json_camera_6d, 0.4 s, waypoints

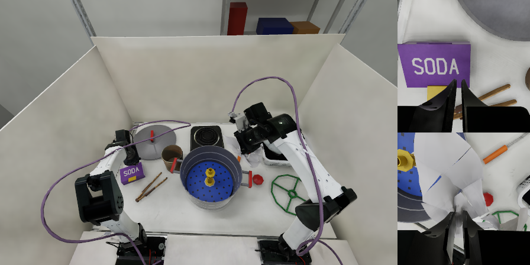R 194 77 698, -26 28 93, 81 -47 37, 9. L -349 165 883, -16 27 95, 92 -31 24, 5. Camera 873, -2 -65 -76
{"right": {"position": [0.194, 0.077, 0.698], "rotation": [-0.532, -0.841, 0.101, 0.806, -0.466, 0.366], "gripper": 0.009}, "left": {"position": [-0.349, 0.165, 0.883], "rotation": [-0.361, -0.912, 0.198, 0.919, -0.311, 0.241], "gripper": 0.005}}

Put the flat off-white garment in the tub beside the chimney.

{"right": {"position": [0.068, 0.158, 0.635], "rotation": [-0.752, -0.659, -0.015, 0.548, -0.637, 0.543], "gripper": 0.000}, "left": {"position": [-0.349, 0.164, 0.883], "rotation": [-0.361, -0.912, 0.197, 0.919, -0.312, 0.241], "gripper": 0.005}}
